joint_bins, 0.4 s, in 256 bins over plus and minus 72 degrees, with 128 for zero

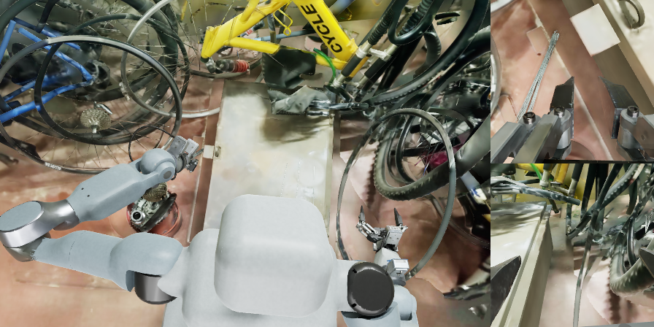R joints -146 70 60 133 36 16 -6, 252 -369 419, 95 0 -31, 0 -100 1, 101. L joints 28 -13 35 -121 -84 42 -24, 406 244 296, 41 -19 -89, -48 -88 -4, 21. Camera -25 38 1526, 33 2 -94, 8 -100 1

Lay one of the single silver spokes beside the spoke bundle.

128 128 128 128 128 128 128 255 129 102 130 116 89 121 70 41
